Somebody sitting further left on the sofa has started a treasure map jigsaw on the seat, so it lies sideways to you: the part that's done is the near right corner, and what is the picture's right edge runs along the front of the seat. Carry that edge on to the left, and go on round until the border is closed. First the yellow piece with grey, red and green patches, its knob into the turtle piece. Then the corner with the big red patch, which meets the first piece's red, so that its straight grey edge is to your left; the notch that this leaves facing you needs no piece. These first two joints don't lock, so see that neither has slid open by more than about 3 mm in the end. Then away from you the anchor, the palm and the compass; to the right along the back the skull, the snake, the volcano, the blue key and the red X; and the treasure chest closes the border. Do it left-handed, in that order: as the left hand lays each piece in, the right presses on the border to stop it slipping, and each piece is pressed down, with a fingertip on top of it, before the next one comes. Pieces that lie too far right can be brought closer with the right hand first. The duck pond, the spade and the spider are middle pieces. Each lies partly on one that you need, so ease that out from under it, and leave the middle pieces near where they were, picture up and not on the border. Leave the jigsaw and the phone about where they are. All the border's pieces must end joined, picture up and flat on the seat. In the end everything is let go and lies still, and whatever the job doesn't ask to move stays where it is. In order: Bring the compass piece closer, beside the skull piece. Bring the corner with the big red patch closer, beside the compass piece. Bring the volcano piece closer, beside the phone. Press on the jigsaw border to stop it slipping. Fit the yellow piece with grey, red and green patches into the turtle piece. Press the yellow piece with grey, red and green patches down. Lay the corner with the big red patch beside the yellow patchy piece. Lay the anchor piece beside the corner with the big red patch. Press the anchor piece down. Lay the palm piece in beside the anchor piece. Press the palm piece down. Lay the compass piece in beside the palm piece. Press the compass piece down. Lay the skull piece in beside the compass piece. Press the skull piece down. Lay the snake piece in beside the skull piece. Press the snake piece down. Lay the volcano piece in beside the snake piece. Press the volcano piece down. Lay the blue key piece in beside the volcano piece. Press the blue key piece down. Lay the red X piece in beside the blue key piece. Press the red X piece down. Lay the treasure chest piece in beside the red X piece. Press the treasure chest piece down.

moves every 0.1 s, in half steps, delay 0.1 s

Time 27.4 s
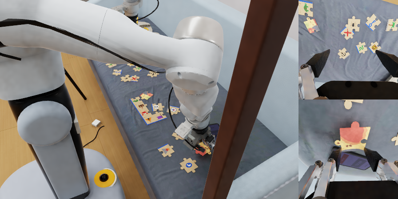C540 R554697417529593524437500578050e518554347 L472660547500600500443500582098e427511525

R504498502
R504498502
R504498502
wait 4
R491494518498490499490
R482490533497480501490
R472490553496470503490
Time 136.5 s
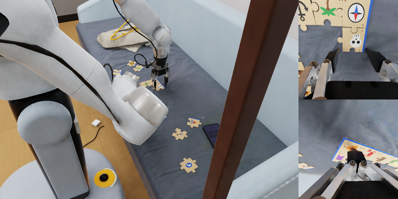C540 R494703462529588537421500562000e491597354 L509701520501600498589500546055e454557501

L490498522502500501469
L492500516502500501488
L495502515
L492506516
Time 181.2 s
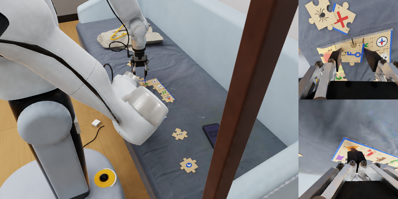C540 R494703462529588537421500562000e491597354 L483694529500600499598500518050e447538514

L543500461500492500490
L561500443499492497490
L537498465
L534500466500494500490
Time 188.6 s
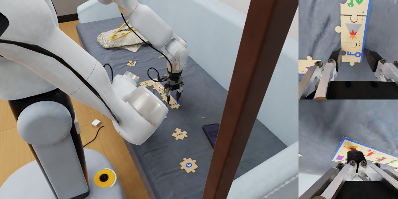C540 R494703462529588537421500562000e491597354 L524702490501600499589500545050e459564489

hold
hold
R500502500 L501500503
L500500504
L500500504
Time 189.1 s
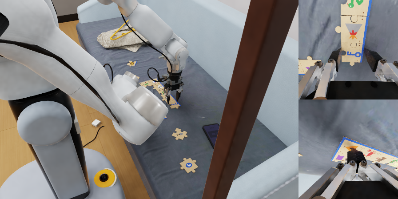C540 R494703462529588537421500562000e491597354 L524702491500600499589500545050e459565489

hold
L498500504
Le492506507
Le492506507
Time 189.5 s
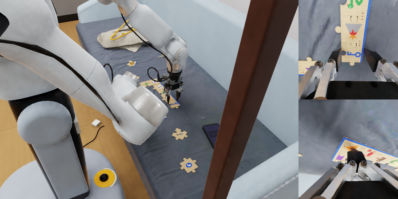C540 R494703462529588537421500562000e491597354 L524702492501600500589500545050e459565489

L500500496498498499514
L499500497500498500511
L501500503502500501508
hold
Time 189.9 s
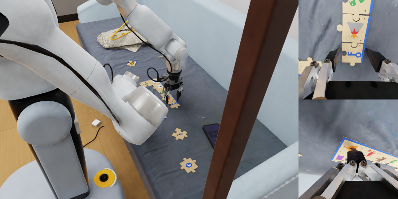C540 R494703462529588537421500562000e491597354 L524703492500600500589500546059e458565490

hold
L498502495
hold
L498494499
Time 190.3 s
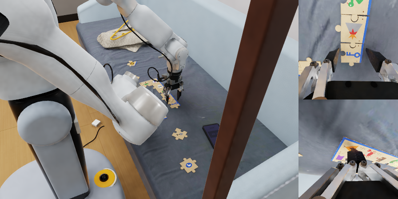C540 R494703462529588537421500562000e491597354 L524702492500600500589500546060e458565490

L500486500
L504486502
L509492500501500498460
L508498493501500498460
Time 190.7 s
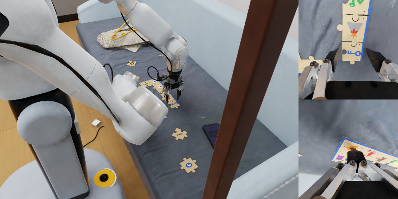C540 R494703462529588537421500562000e491597354 L524701491500600500589500546055e458564490

L506502492500500500469
L505504489498500499488e495514496
L504506495e491516500
L501506498
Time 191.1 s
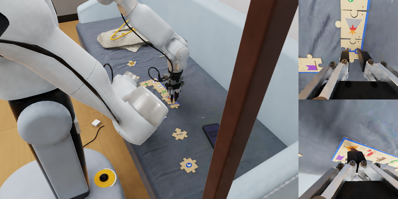C540 R494703462529588537421500562000e491597354 L525701490501600500589499545019e458565490

L499504502
L499504502
Re493506497
Re493506497
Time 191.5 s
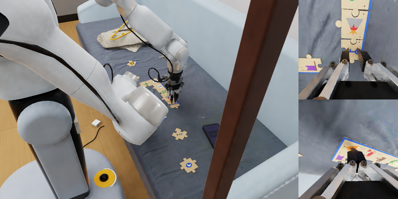C540 R494703462529588537421500562000e491597354 L525702490501600499589500546018e458567490

hold
hold
hold
L500494500
L500488500
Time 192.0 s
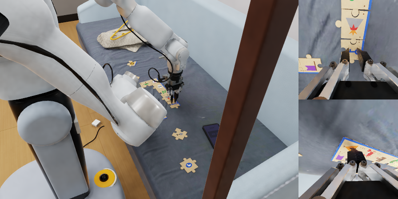C540 R494703462529588537421500562000e490598354 L525702490501600499589500546018e457566490

L486472515502492501500
L474460534502484501500
L462464551501480503540
L456476554501476503540
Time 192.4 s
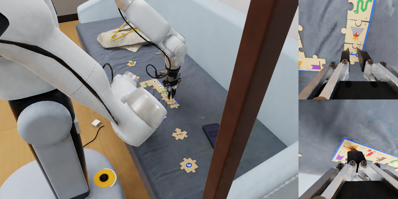C540 R494703462529588537421500562000e490598354 L520697494499600501585500552023e455562497

L452484552501474503535
L452490552500476504516
L453492555501476503506
L453494555503474504500
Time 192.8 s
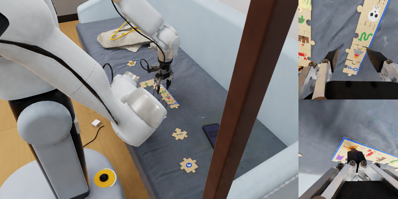C540 R494703462529588537421500562000e490598354 L511695505496600501575502566063e448558507

L451496554503474504500
L454496553501474503500
L450498553501476503500
L449500555503476504500
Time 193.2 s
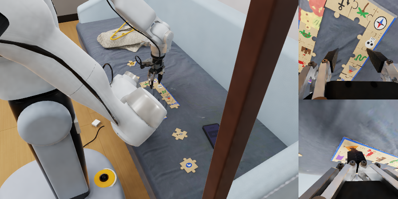C540 R494703462529588537421500562000e490598354 L501694516494600502562503579063e441557514

L450500553503474504500e476486522
L451500552503474504500e481484520
L448500561507476503500
L449500560505476503500
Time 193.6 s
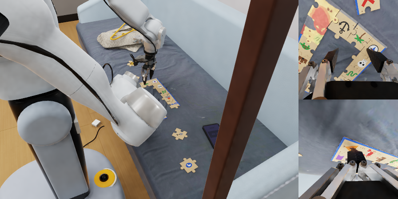C540 R494703462529588537421500562000e490598354 L491695526491600502546502589063e436555518

L453504551503478504500
L471502533501484503500e497490505
L478506527502488501500e507490499
L481508531504492502500
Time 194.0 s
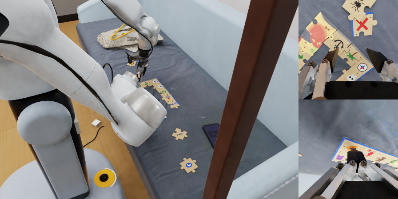C540 R494703462529588537421500562000e490598354 L483696534489599502533502594063e432555521

L479510530504490502500
L483510521504490502500
L485508517502492501500e509496495
L491506514e513492495
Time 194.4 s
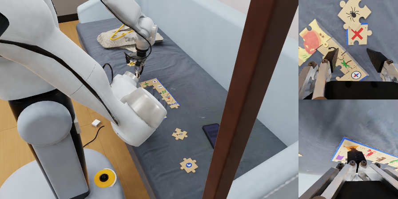C540 R494703462529588537421500562000e490598354 L479698538488599503527501596063e432555521

L490502520504498502500
L492502516504496502500
L491504514502494501500
L491506509
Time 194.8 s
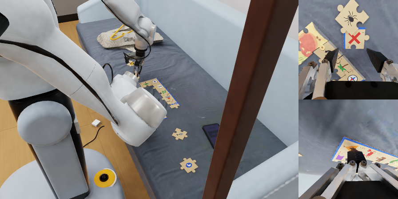C540 R494703462529588537421500562000e490598354 L477699541487599503524500597063e433555520

L497502507e513492495
Le513490495
L501496507
L503496504
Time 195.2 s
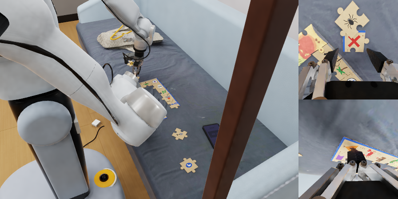C540 R494703462529588537421500562000e490598354 L476700542487599503523500597063e435555519

L503498504
L503498504
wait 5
L500506500
L500512500
L496516498
L495518496
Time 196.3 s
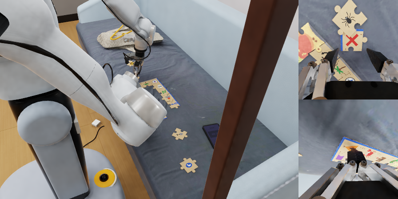C540 R494703462529588537421500562000e490598354 L477700542487599504523499597063e435555519

L496512498e517502488
L497506496e516496490
L498500504
hold
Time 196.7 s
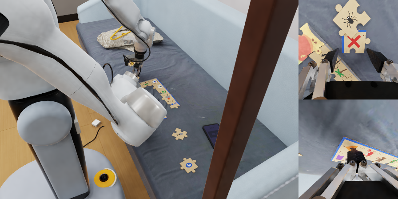C540 R494703462529588537421500562000e490598354 L476702542487599503523500597063e437556517

hold
hold
hold
L498500499500500500475
L498500499500500500476
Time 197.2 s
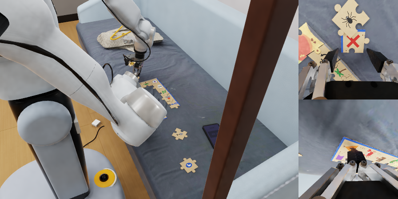C540 R494703462529588537421500562000e490598354 L476702542487599504523500597060e437556517

L500500500500500500483
L499500502500500500490
L499500502500500500490
L500500500500500500490
L500494500
L500486500
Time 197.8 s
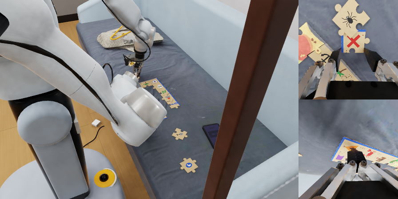C540 R494703462529588537421500562000e490598354 L476702542487599503523500597050e437556517

L501480503
L503478504
L506480501e514472498
L509480500e521474494
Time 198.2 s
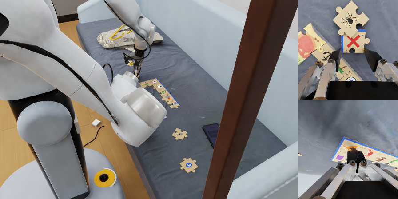C540 R494703462529588537421500562000e490598354 L477699542487599503523500597050e437553518

L515482501
L521484499
L524490496
L525494499
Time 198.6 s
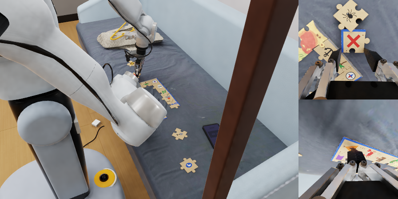C540 R494703462529588537421500562000e490598354 L479696541487599503523500597050e440550517

L521496499e527498480
L514500498e528498478
L515500501
L519500502
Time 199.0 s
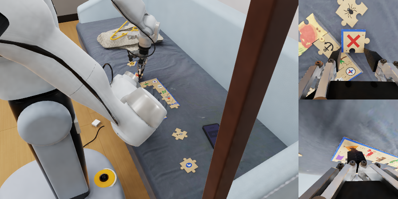C540 R494703462529588537421500562000e490598354 L483696541487599503523500597050e444550514

L517502497
L510502498
L505502498
Le512498490
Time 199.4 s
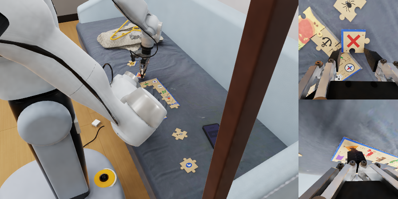C540 R494703462529588537421500562000e490598354 L485696541487599503523500597050e446551512

Le511498492
hold
L504498502
hold
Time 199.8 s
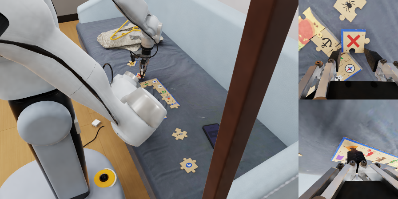C540 R494703462529588537421500562000e490598354 L485696541487599504523500597050e447551511

hold
hold
hold
hold
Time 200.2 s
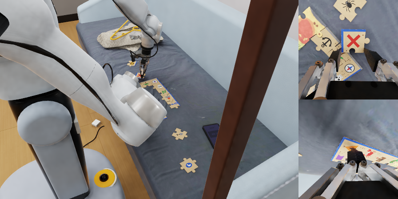C540 R494703462529588537421500562000e490598354 L485696541487599503523500597050e447551511

hold
L511496486501490498490
L521492470502480496490
L517494475506440496490
L505498489511404496490
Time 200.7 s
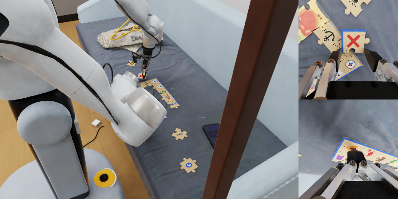C540 R494703462529588537421500562000e490598354 L488695538488599504509497600050e447550511

L495502497511390496490e483512512
L492502498512386499490
L509500478507408499490
L524498451502432496490
